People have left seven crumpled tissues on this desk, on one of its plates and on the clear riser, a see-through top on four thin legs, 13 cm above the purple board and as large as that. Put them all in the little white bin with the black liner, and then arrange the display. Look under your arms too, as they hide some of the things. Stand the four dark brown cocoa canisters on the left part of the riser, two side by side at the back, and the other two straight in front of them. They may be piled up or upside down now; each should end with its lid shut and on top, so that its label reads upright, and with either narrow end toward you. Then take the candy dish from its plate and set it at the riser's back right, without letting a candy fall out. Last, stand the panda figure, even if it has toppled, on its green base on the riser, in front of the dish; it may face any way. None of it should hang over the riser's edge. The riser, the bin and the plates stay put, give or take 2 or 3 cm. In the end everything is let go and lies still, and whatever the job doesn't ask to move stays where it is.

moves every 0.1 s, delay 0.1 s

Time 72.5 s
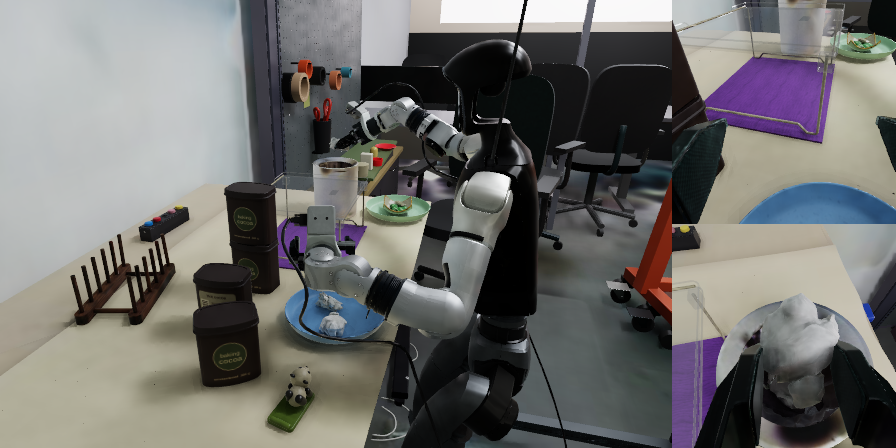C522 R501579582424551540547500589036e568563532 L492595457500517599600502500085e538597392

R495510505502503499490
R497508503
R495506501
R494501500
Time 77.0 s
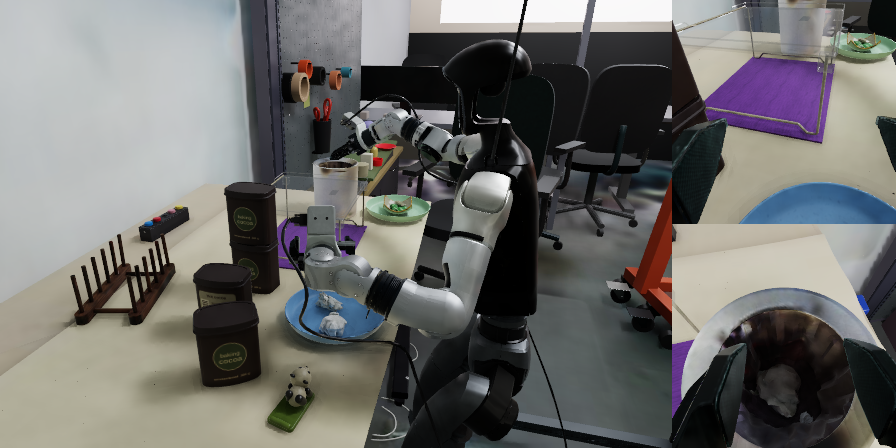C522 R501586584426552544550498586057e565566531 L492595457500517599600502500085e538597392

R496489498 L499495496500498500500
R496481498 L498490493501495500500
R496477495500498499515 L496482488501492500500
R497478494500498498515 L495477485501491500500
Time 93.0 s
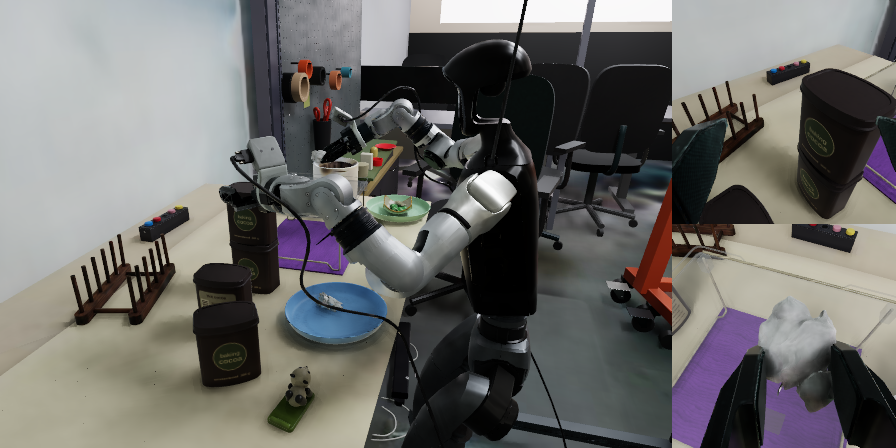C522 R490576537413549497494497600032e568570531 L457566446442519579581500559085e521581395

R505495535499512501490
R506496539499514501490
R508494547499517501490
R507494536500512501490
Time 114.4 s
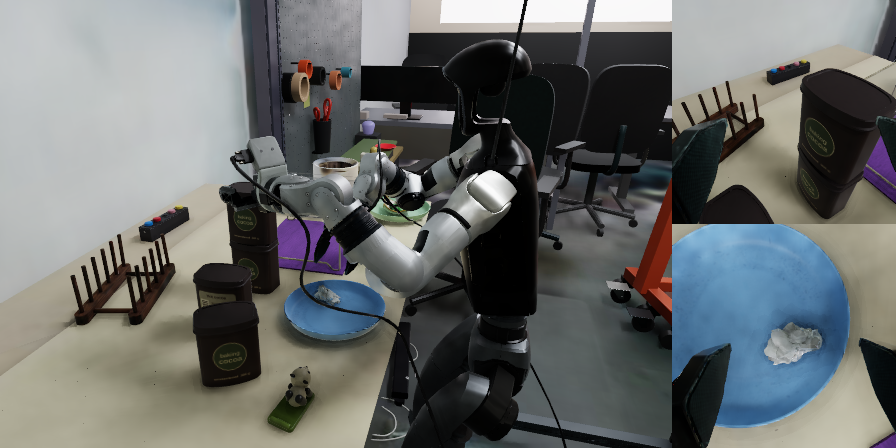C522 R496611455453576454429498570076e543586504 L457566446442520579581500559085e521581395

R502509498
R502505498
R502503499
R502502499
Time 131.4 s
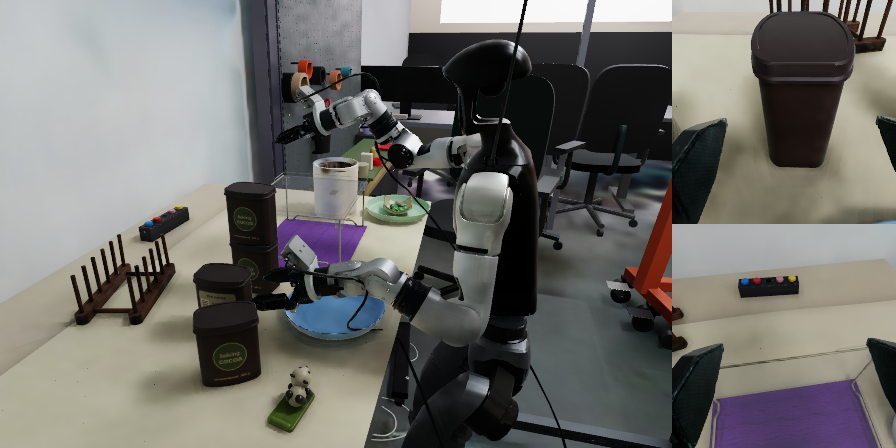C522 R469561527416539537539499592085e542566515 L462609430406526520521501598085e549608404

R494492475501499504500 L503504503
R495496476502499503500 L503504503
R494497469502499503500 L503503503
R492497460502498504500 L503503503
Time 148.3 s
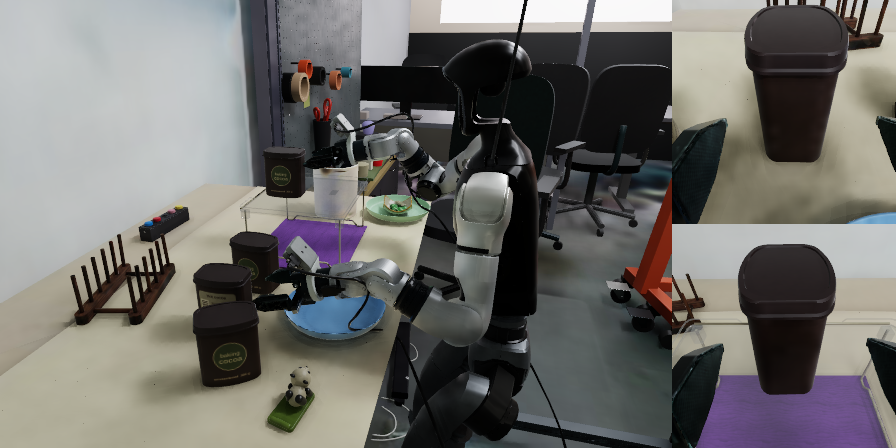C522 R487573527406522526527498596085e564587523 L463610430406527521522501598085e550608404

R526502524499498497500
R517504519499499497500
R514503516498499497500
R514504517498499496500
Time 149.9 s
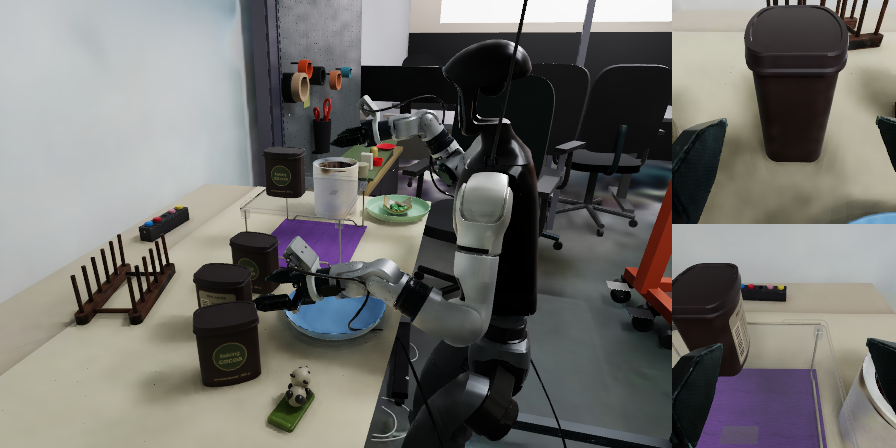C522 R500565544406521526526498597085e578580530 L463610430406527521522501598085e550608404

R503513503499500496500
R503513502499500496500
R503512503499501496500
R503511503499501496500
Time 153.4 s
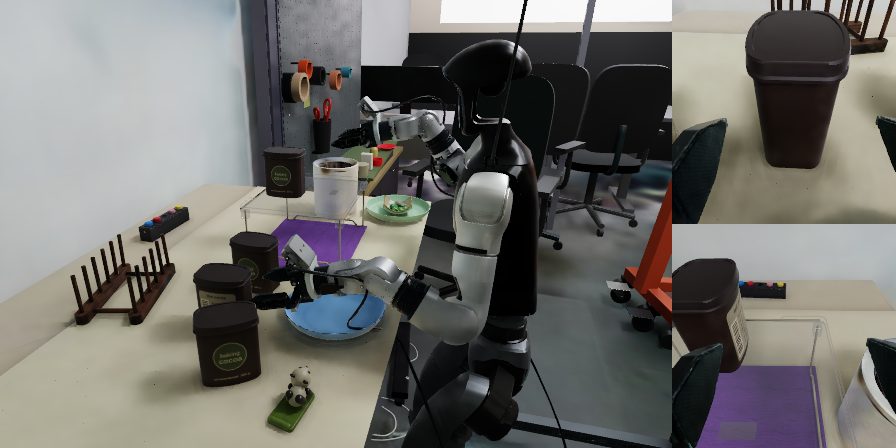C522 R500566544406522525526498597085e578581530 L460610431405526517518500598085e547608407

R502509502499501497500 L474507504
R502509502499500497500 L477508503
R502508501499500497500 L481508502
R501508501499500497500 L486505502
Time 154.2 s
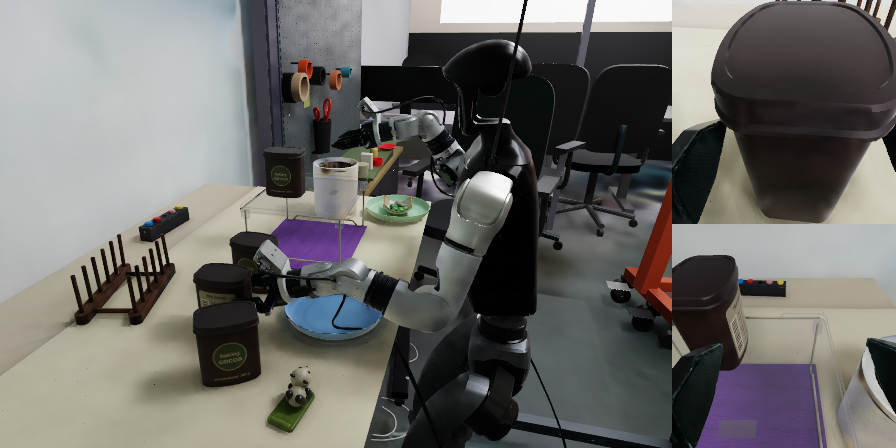C522 R501566544406523525526499597085e578581530 L449614433405528514515500599085e539607411

R501507502 L491499502
R501507501 L490498502
R501507501 L491498501
R501507501 L494498501500501501460
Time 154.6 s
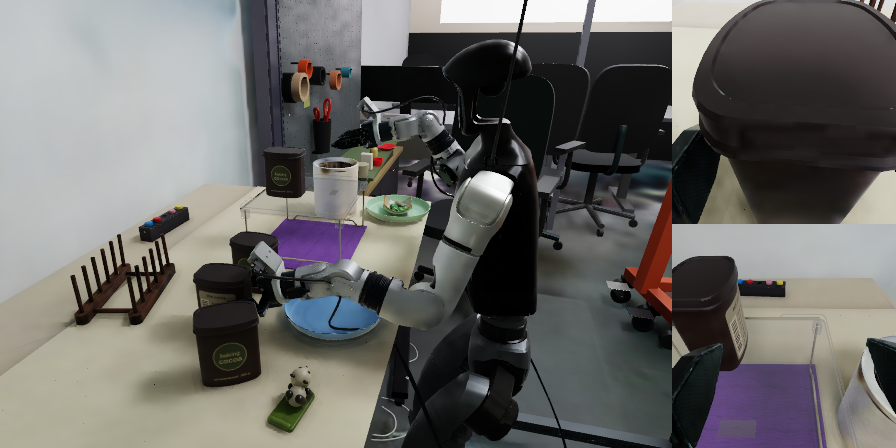C522 R501566544406523526526499596085e578581530 L447615433405528514515500599085e537606412

R501508501 L496497500500501501460
R501508501 L497495500500500502460
R501507501 L497495500500500502460
R501507501 L497494500500500502460
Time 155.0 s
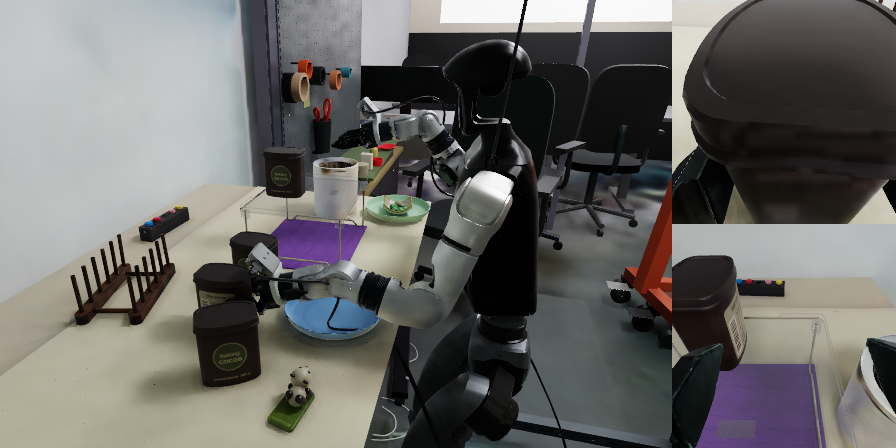C522 R501566544406523526526499596085e578581530 L446616433405528515516500599065e536606412

R501507501 L498495501500500502460
R501506501 L498495501
R501506501 L498495501
R501505500 L498495501
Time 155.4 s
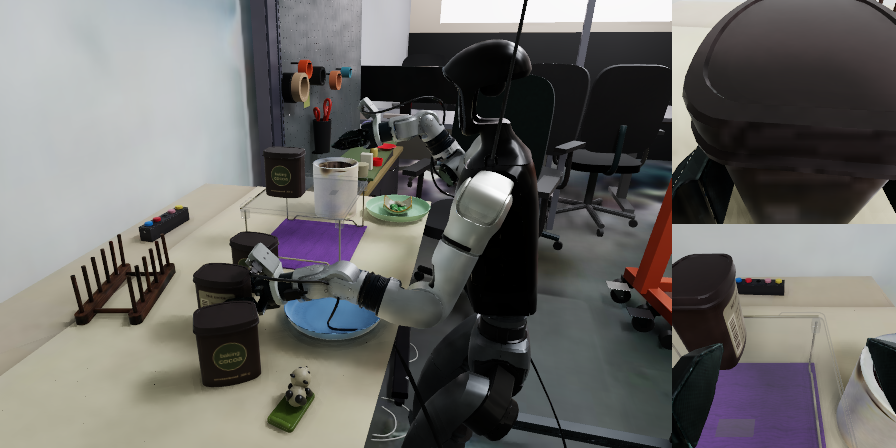C522 R501567544406524526527499596085e578581530 L446616433405528515516500599065e536606412

R501504500 L498495501
R501504500 L498495501
R501504500 L498495501
R500503500 L498495501
R500503500 L498495501
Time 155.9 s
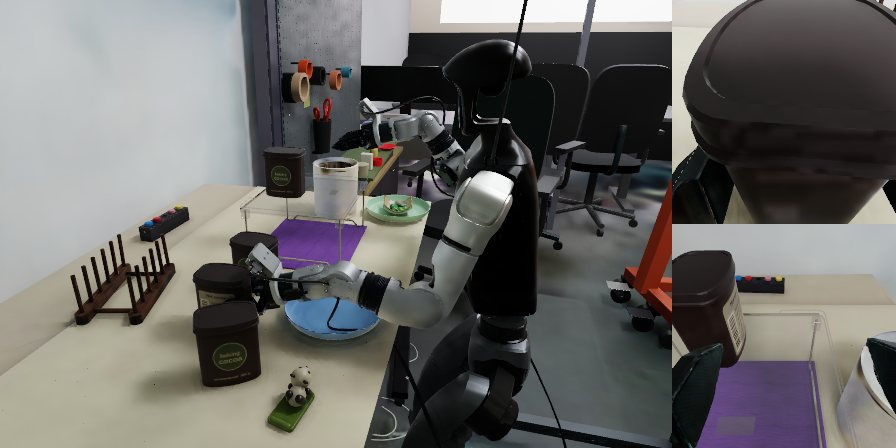C522 R501567544407524526526499596085e578581530 L446616433405528515516500599065e536606412

R500503500 L498495501
R500503500 L498495501
R500503500 L498496501
R500503500 L499496501
R501503500 L499496501
R501502500 L499496501
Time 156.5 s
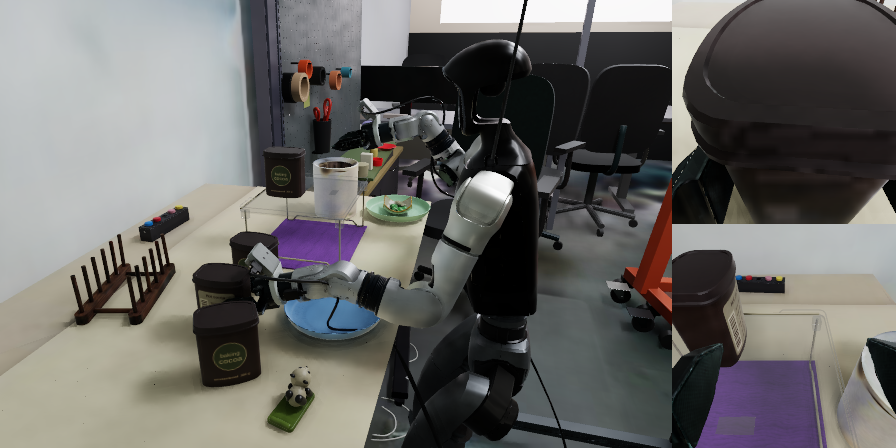C522 R501568544407524526526499596085e578581530 L446616433405528515516500599065e536606412

L499496501
L499496501
L499496501
L499496501
L499497501
L499497500
L500498500
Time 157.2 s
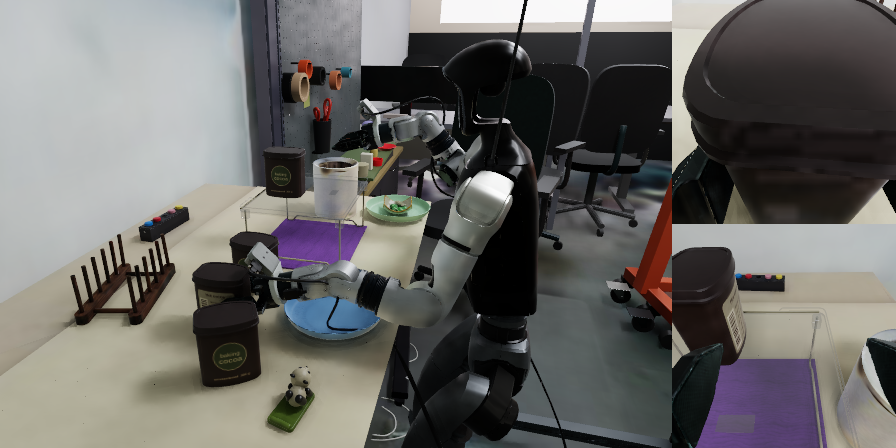C522 R501568544407525526526499596085e578581530 L446615433405528515516500599065e536606412

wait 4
L500491500
L500484500
L501475501
L501469502500500499490
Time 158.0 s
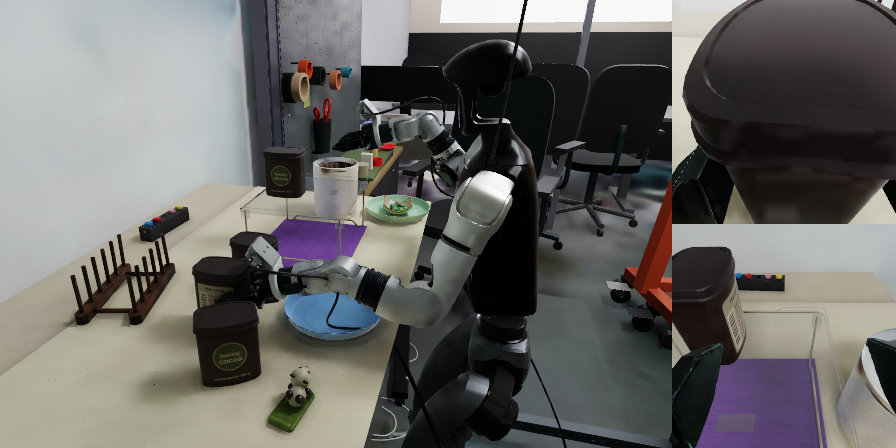C522 R501568544407525526526499596085e578581530 L446611434405527515516501599065e535605412

L505459509501503498490
L509453516502505498490
L513450525502507497490
L515450529502508497490
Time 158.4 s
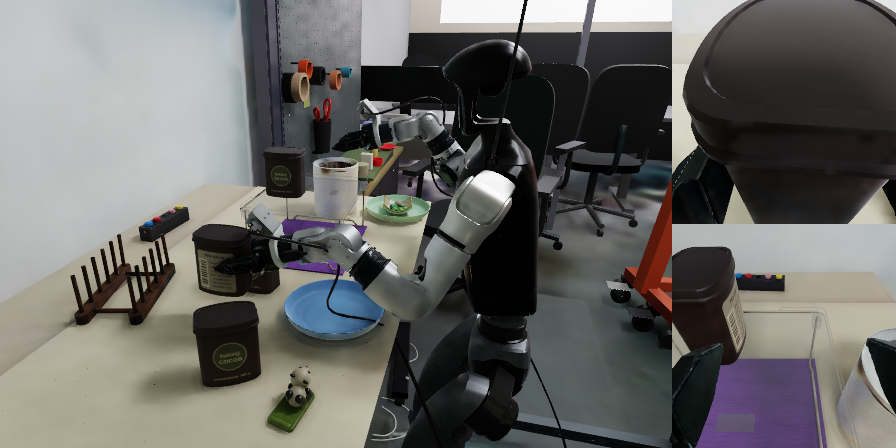C522 R501568544407525526526499596085e578581530 L448592440406526520521500598065e528601416

L515457537500507497490
L514465544499507496490
L509478545498506496490
L506488540497504497490
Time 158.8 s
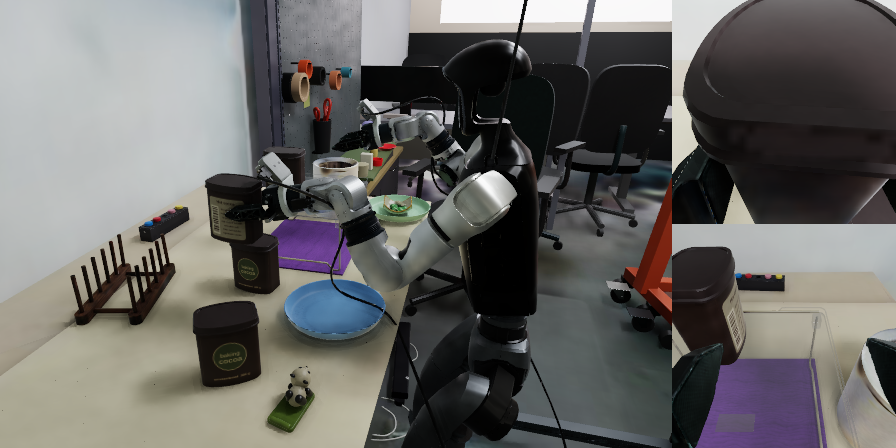C522 R501568544407525526526499596085e578581530 L451576452407525528528498596065e521595424

L503495539496503497490
L502498527497502498490
L501497528497501499490
L501496534497501499490
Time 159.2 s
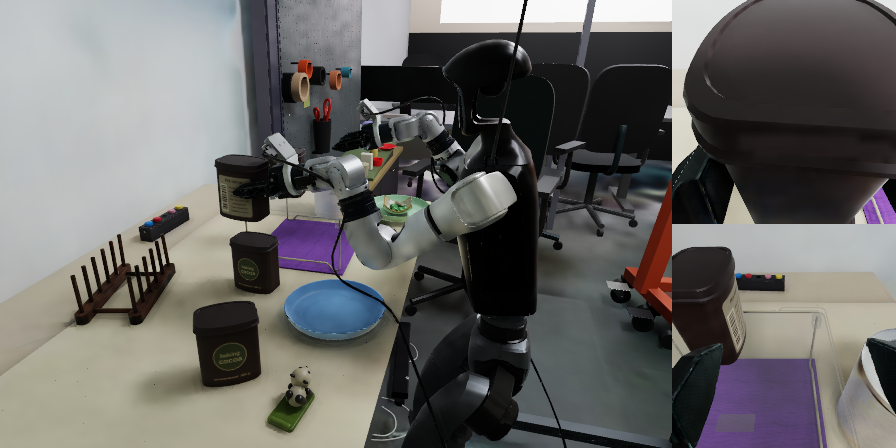C522 R501568544407525526526499596085e578581530 L453572464408526530531499595065e519590434

L502493543497502500490
L502497531497502499490
L502499529
L504498534
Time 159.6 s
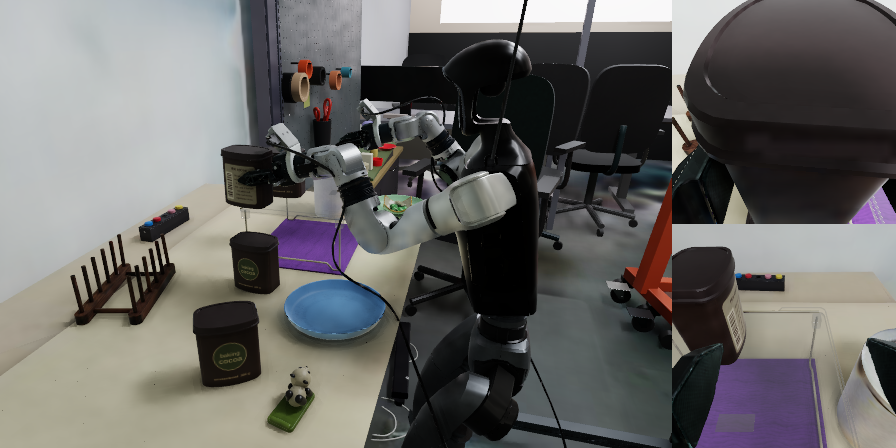C522 R501568544407525526526499596085e578581530 L453569476409527530531501595065e519585441

L506496543498501500490
L505499531
L506502528
L510503533
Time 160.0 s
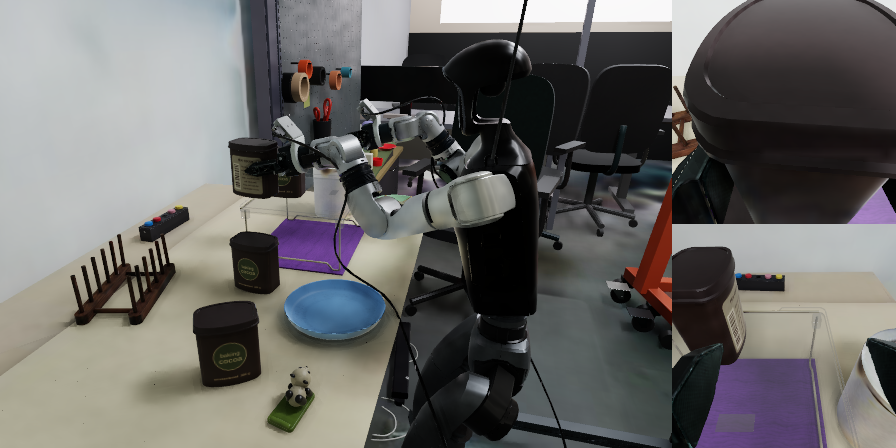C522 R501568544407525526526499596085e578581530 L454569487409528530531502595065e522581448

L513503538
L513505533499501501490
L510507524
L509506521
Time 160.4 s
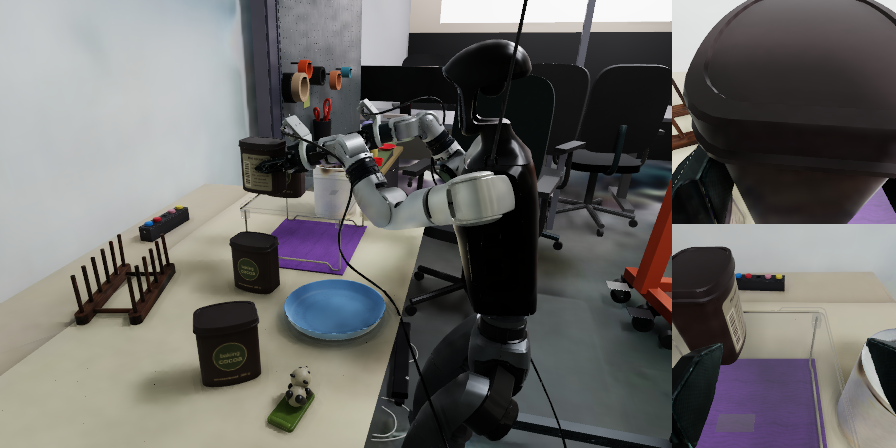C522 R501568544407525526526499596085e578581530 L459571498409528531533500595065e525579453

L508503516
L506504512499500501490
L505507509
L505507509
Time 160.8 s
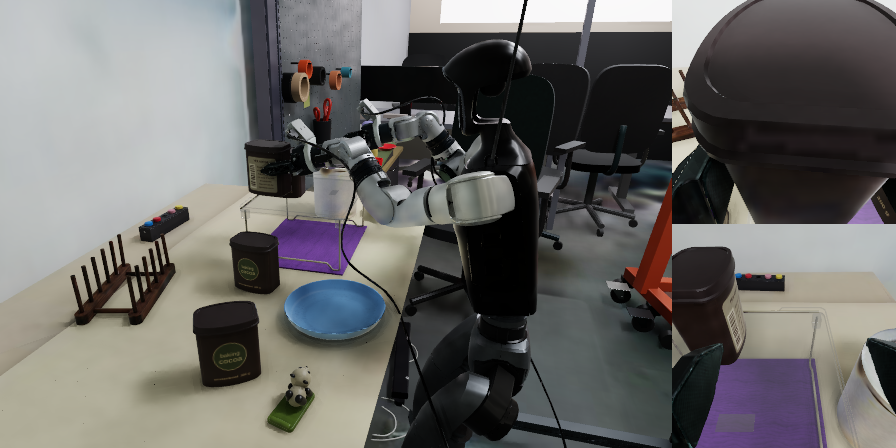C522 R501568544407525526526499596085e578581530 L460573502409528531532500595065e526579454

L505507507
L504509506
L503509505
L503509504
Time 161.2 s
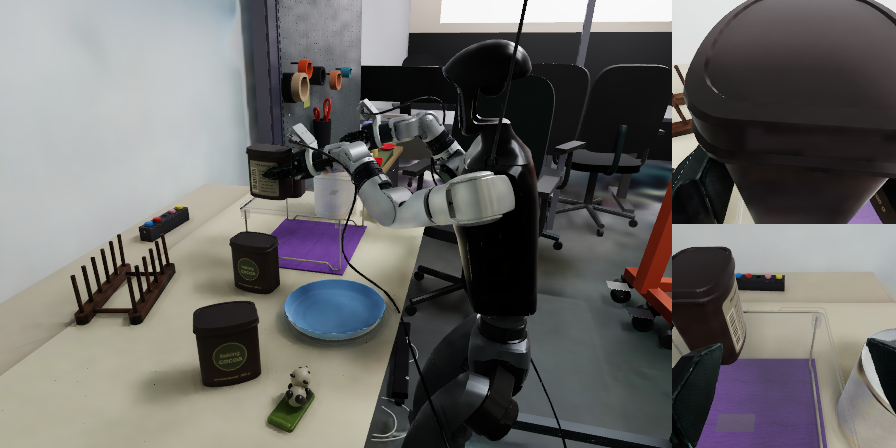C522 R501568544407525526526499596085e578581530 L461575503409528530532500595065e527580455

L504507504
L504503505
L504499505
L504499505
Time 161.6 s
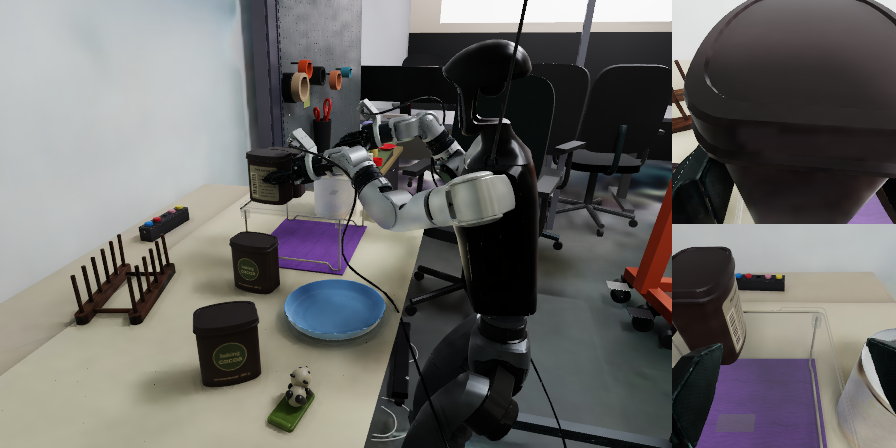C522 R501568544407525526526499596085e578581530 L460578503409528530531500595065e528581454

L504499505
L504499505
L504499505
L504499505
L503499504
L502499502
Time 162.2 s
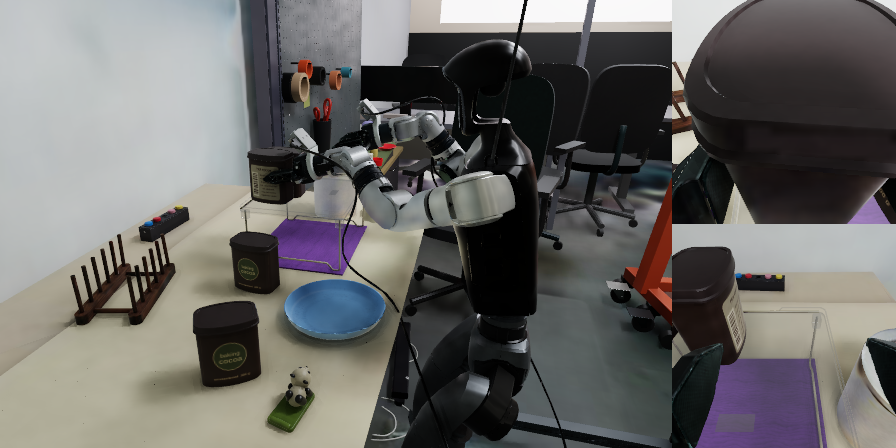C522 R501568544407525526526499596085e578581530 L461578504409528530532501595065e528581454

hold
hold
L501504501
L501508501
L500510500
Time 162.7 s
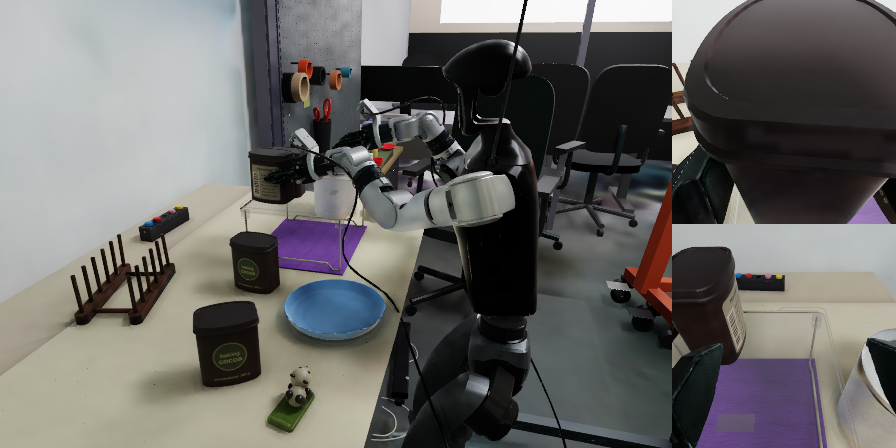C522 R501568544407525526526499596085e578581530 L462578504409528531532501595065e528581454

L500510500
L500509500
L500509500
L500507500
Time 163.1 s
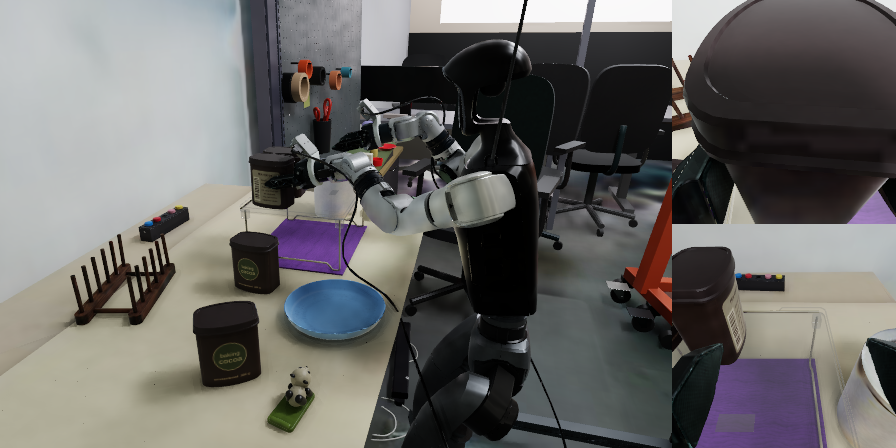C522 R501568544407525526526499596085e578581530 L461581504409528531532501595065e528583454

L500504500
L500503500500500500522
L500503500500500499522
L500504500499500499517
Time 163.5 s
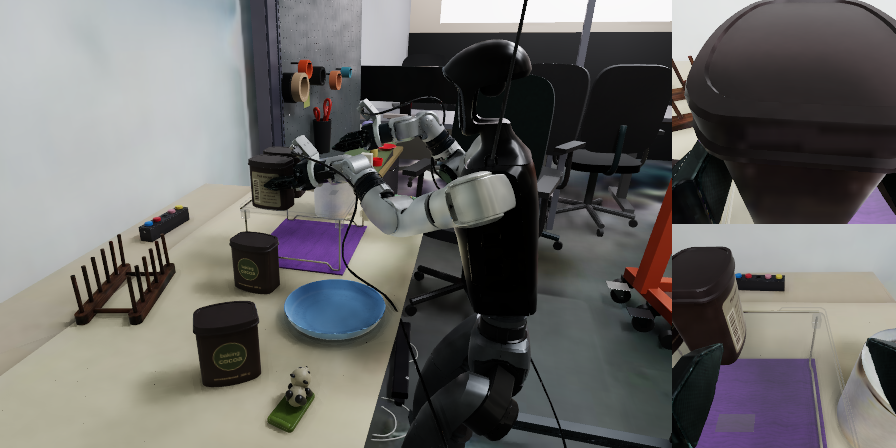C522 R501568544407525526526499596085e578581530 L461581504408525531532501595082e529583454

L501506499
L501506499
L501506499
L500506499
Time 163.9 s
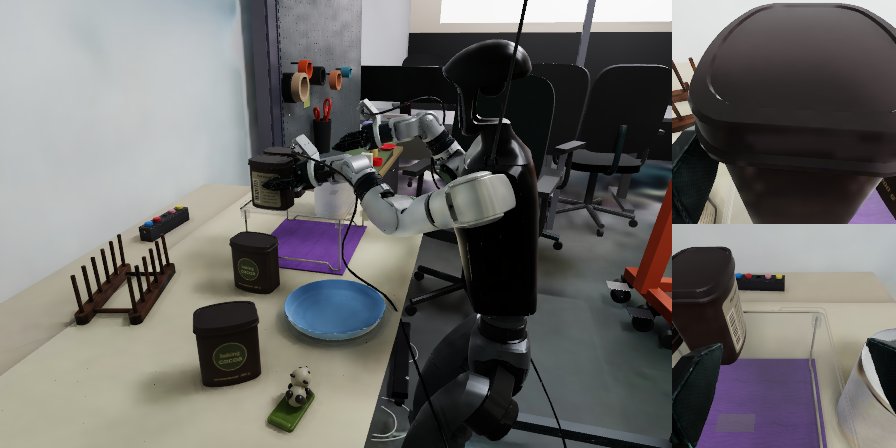C522 R501568544407525526526499596085e579581530 L461580504408525531532501595085e529583454

R504504505499501499500 L500499499
R507507509497502498500 L500492499
R513511515494503497500 L501481499
R516512519492505496500 L500474498
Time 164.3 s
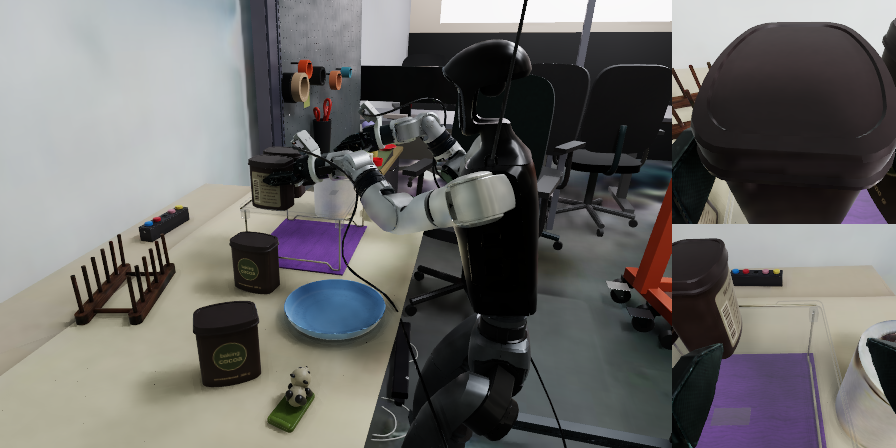C522 R503571547408528527528502596085e581581530 L462575505408524531533502594085e528580454

R520515523490506496500 L498474494499501497500
R522517525489506495500 L495477490499502497500
R520515523491506496500 L495485489499503497500
R521514523491506496500 L494487485499505497500
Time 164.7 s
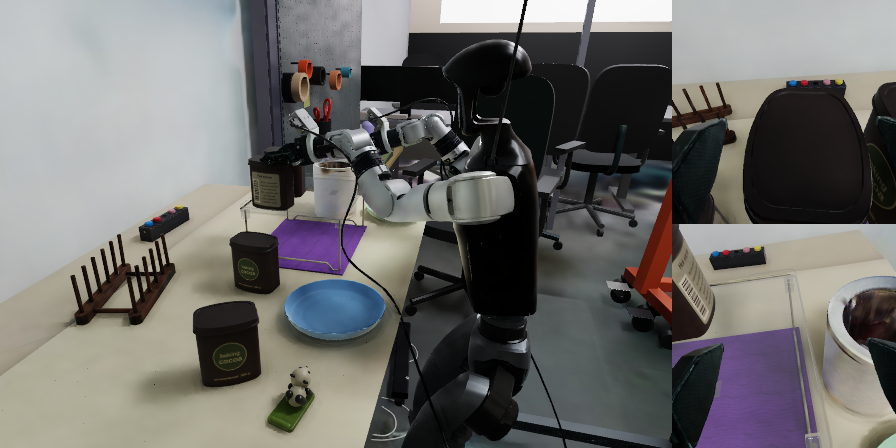C522 R511578555412538530536511593085e585582530 L460564502408523532534503594085e525575454

R523516524490506496500 L492488480499507498500
R525518527489507496500 L490486476499508499500
R525518527489507496500 L492491477500509499500
R526518528489507496500 L492499477499509499500
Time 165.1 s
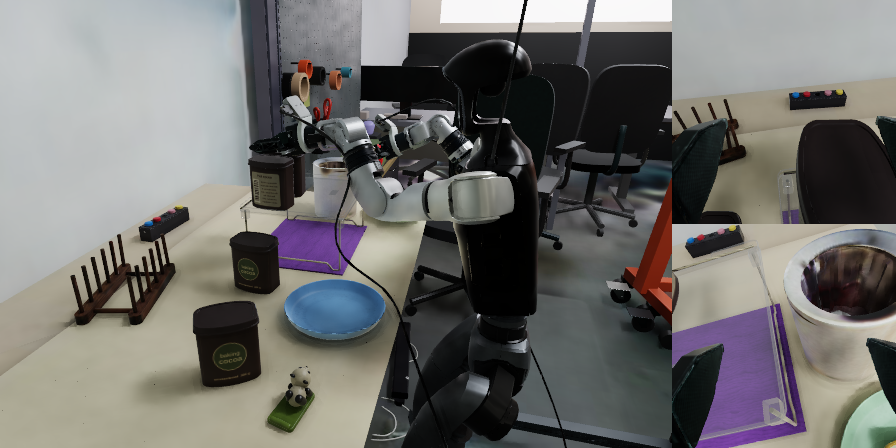C522 R519585563417546530544522587085e590581530 L457557495411521539541503591085e520574449

R526518528488507496500 L493502477499509499500
R527519526489507497500 L496507479499508499500
R528520525489508498500 L499513482499508499500
R529519524490508498500 L500516483499507500500
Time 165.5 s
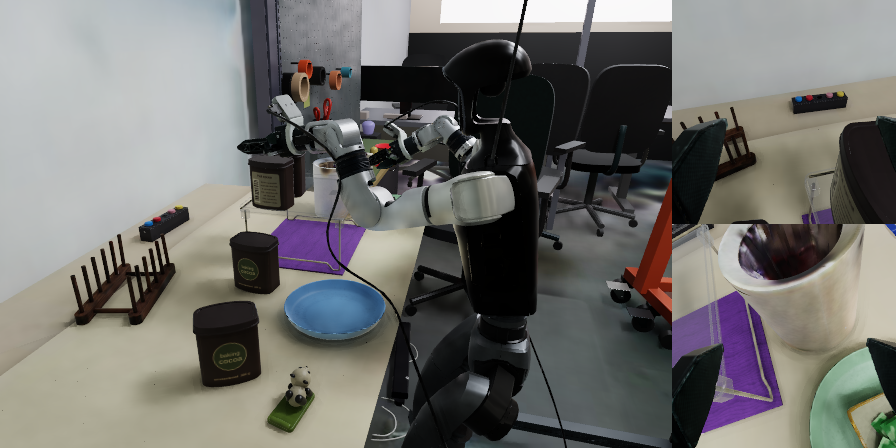C522 R529593571422555529552532579085e594578529 L454557486414520547548504587085e516578441

R530518521492508500500 L504522483499506501500
R531519519493508500500 L507528484500506501500
R531519517494508502500 L509530484500505501500
R531519514494508502500 L510530486501504502500
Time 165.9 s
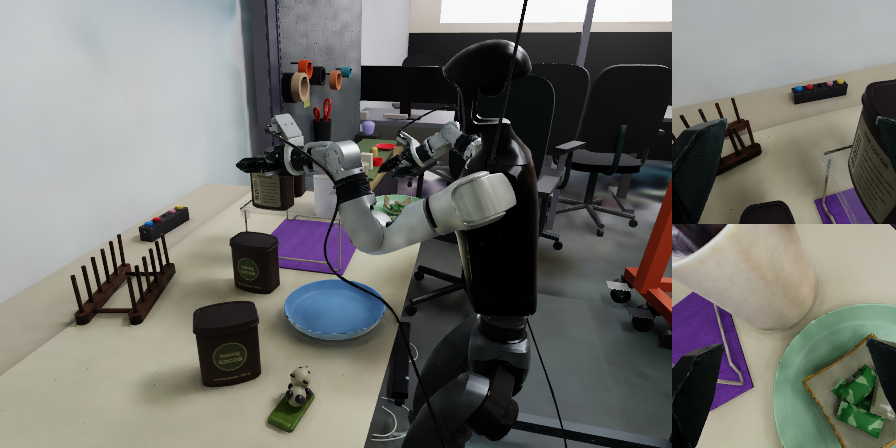C522 R540601578425558531560540570085e598578528 L455566480416519551553506584085e517587433

R532519511496507503500 L511533486501503502500
R532518509496507504500 L511535486501503502500
R530516508498507504500 L511534485
R527513506498506503500 L511534484502501501500
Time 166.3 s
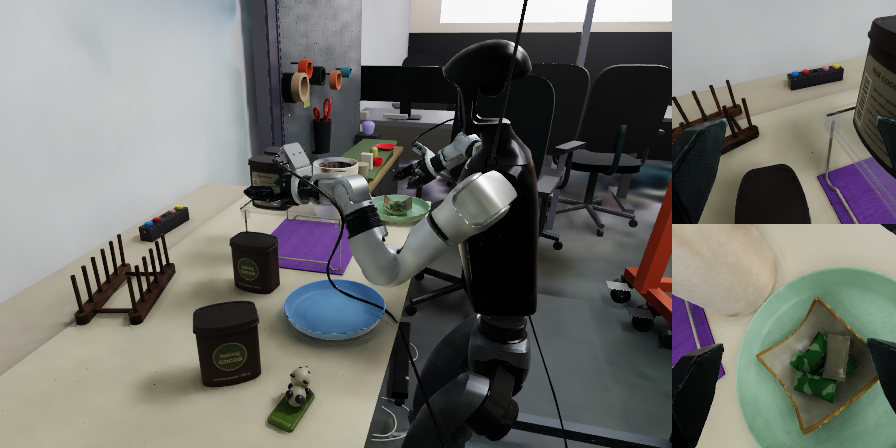C522 R550608580426558533564546562085e602580526 L459577476418517555556507582085e522596425

R525513505499506503500 L510533483
R522511505499505502500 L509533482502501500500
R520510504499504502500 L509534481
R517508504499504501500 L509533481502501500500
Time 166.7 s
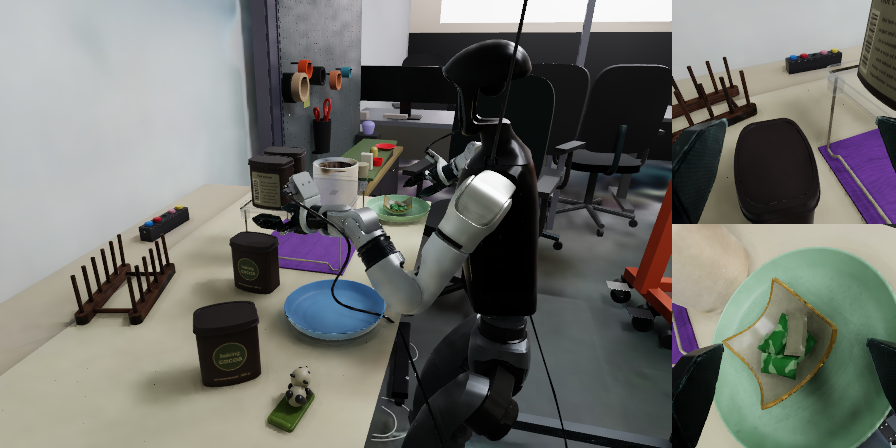C522 R559614582426556537566550556085e606582523 L464591470419515557558505581085e532604416

R515508503499503501500 L509531481
R511506502 L507528482502500499500
R509504502500502500500 L505527483
R507504501 L502519487
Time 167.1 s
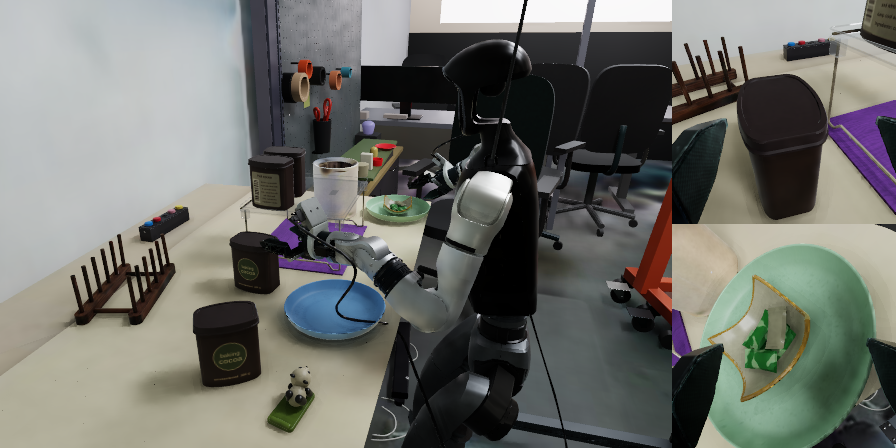C522 R563616582426555539567552553085e607582522 L468600466420513559560503580085e540607410

R505502500 L502518488500499497500
R504500501 L502518488500499497500
R503500501 L502520487499499497500
R503500500 L501517487499498497500
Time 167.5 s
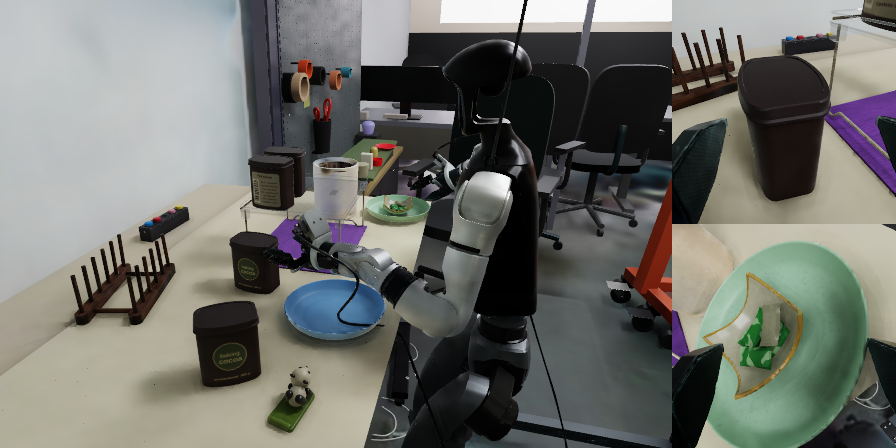C522 R563617582426555539567553552085e607582522 L469604464421512560561501580085e543608408

R503500500 L500516488499498497500
R502500500 L500513490499498497500
L500514490499498497500
R502500500 L501515489499498497500
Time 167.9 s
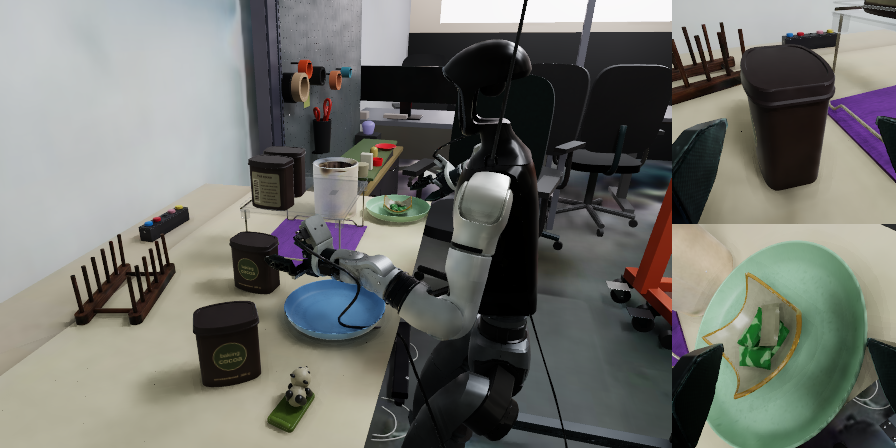C522 R564617582426555539567553552085e607582522 L469605463421512560561501579085e545608407

R503500500 L501517488499498497500
R503500500 L500513490499498497500
L499511491499498497500
L499510492499498497500
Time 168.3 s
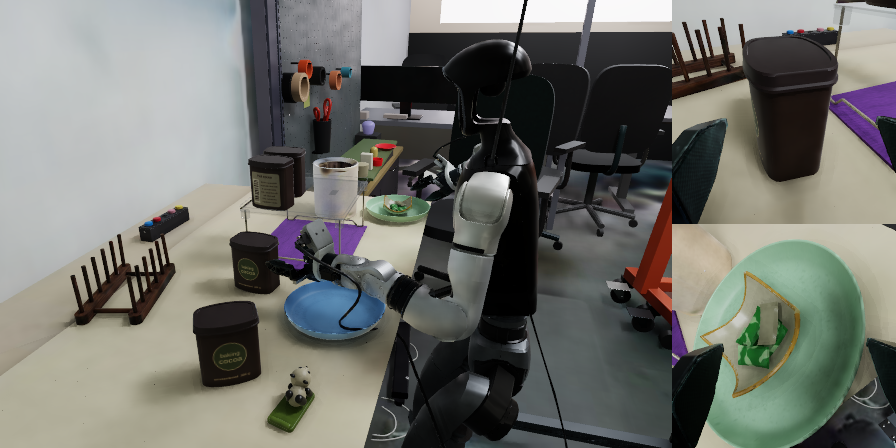C522 R564617582427555539567552552085e607582522 L470607462421512560561501579085e546608406

L499510492499498497500
L499509492498498497500
L499510492498498497500
L499510492498498496500
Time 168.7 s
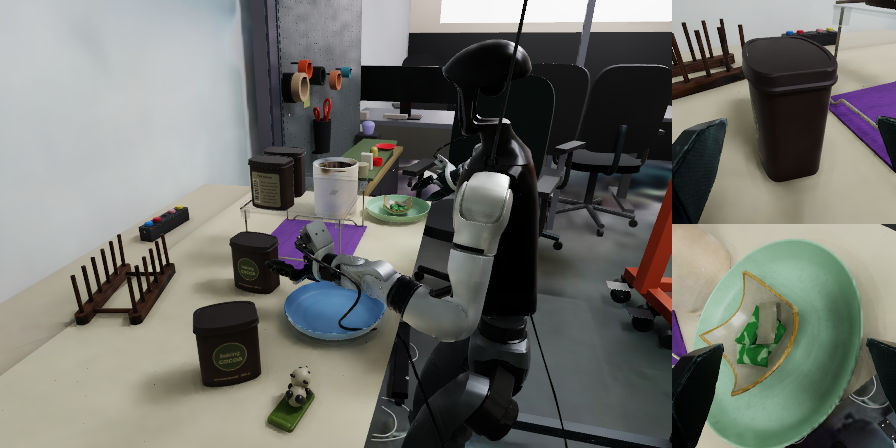C522 R564617582427555539568552552085e608582522 L470607462421512561561501579085e546608406

L499509492498498497500
L499509492499498497500
L499508492499498497500
L499508492499498497500
L499509491499498497500
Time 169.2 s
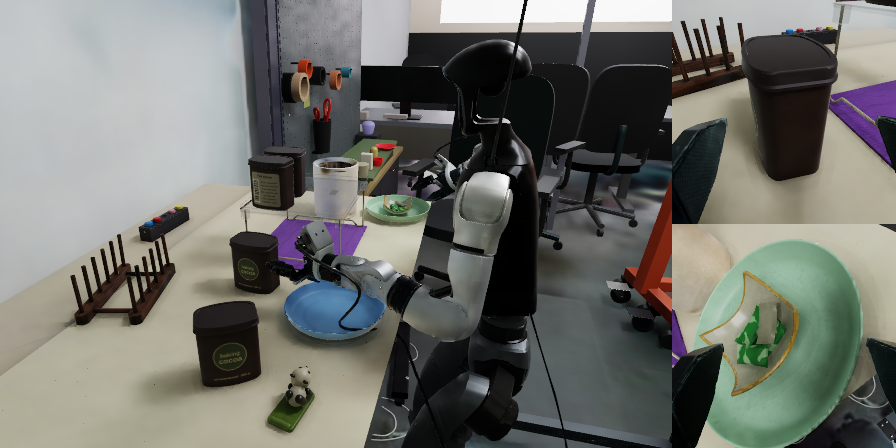C522 R564617582427555539568552552085e608582522 L470607463421512561561501579085e546608406

L499509491499498497500
L499508491499497497500
L498509491498497497500
L498509491499497497500
L499509492499498497500
L499508492499498497500
L499509492499498497500
L499509491498497497500
L498509491498497497500
L499509492499498497500
L499508492499498497500
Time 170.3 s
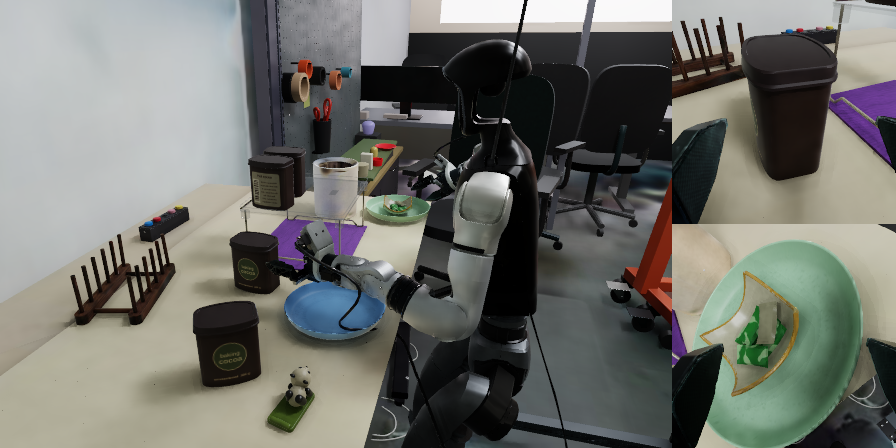C522 R564617582427555539567552552085e608582522 L470608463421512561561501579085e546608407

L499508492499498497500
L499508492499498497500
L494509495499498497500
L489510499499497497500
L481511504499497497500
L478512507499498497500
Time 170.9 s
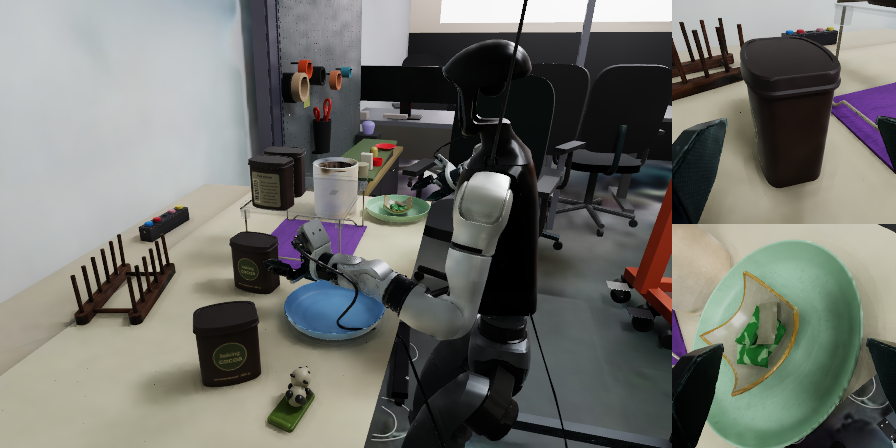C522 R564617582427555539567552552085e608582522 L467607465421511561561501579085e543608409

L482513504498498496500
L485514501498498496500
L487513501499498496500
L487512501499498497500
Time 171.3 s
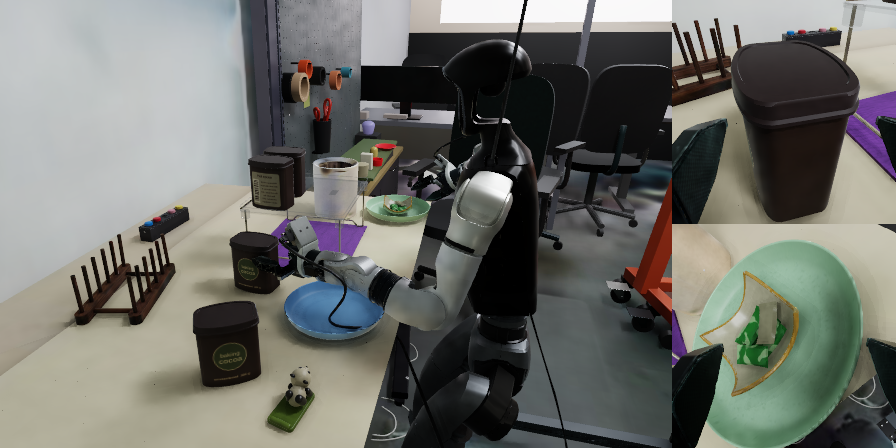C522 R564617582427555539567552552085e608582522 L462608468421512560561501579085e539607413

L491511498499498497500
L493510497499498497500
L493509498499498497500
L492508499500498497500
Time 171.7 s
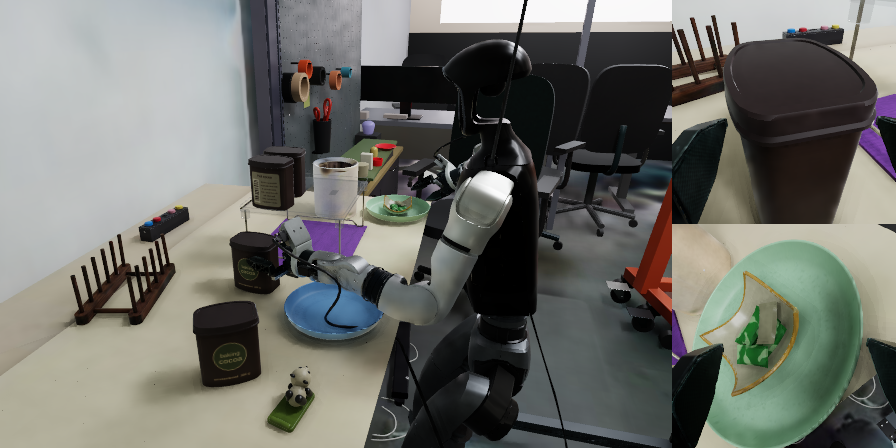C522 R564617582427555539567552552085e608582522 L459609470421513560561501579085e536607415

L494508497500498497500
L494509497500498497500
L493508497499498498500
L493507497499498498500
